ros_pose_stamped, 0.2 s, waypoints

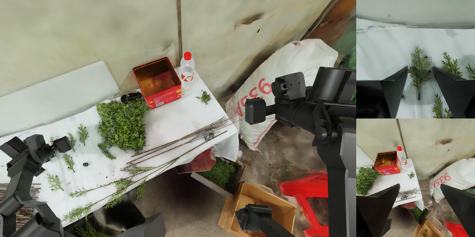R 330 -315 340, 74 -2 -67, -3 -100 0, 86. L 504 481 18, 60 10 -79, 17 -99 0, 53. Camera 149 -3 769, 40 -11 -91, -28 -96 0
right_pose: {position: {x: 0.3298, y: -0.3155, z: 0.3398}, orientation: {x: 0.914, y: -0.016, z: 0.406, w: 0.005}}
right_gripper: {position: 0.0860}
left_pose: {position: {x: 0.5037, y: 0.4813, z: 0.0178}, orientation: {x: -0.943, y: -0.082, z: -0.323, w: 0.027}}
left_gripper: {position: 0.0530}

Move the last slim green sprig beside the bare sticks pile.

right_pose: {position: {x: 0.3296, y: -0.3153, z: 0.3393}, orientation: {x: 0.914, y: -0.010, z: 0.405, w: 0.010}}
left_pose: {position: {x: 0.5027, y: 0.4815, z: 0.0311}, orientation: {x: -0.942, y: -0.083, z: -0.323, w: 0.029}}
left_gripper: {position: 0.0555}
